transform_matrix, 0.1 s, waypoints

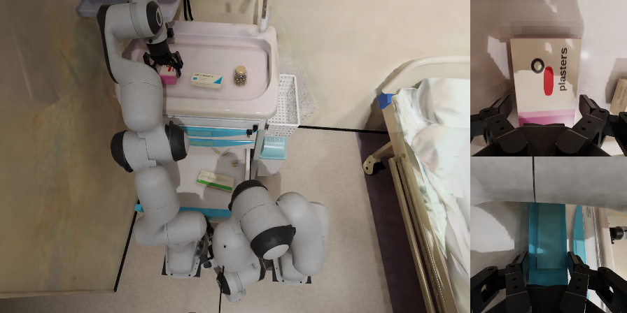R 78 150 169, 87 48 9, -9 -1 100, 49. L 577 331 504, -18 -11 -98, 0 -99 11, 85. Camera -174 28 1250, 47 1 -88, 6 -100 2
right matrix: -0.477 -0.094 0.874 0.078 0.878 -0.006 0.478 0.150 -0.039 0.996 0.086 0.169; gripper: 0.049
left matrix: 0.984 -0.002 -0.176 0.577 -0.021 -0.994 -0.109 0.331 -0.174 0.111 -0.978 0.504; gripper: 0.085

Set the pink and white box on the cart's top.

right matrix: -0.496 -0.086 0.864 0.066 0.867 -0.001 0.498 0.153 -0.042 0.996 0.075 0.168; gripper: 0.009
left matrix: 0.985 0.016 -0.169 0.569 -0.002 -0.995 -0.103 0.335 -0.170 0.102 -0.980 0.512
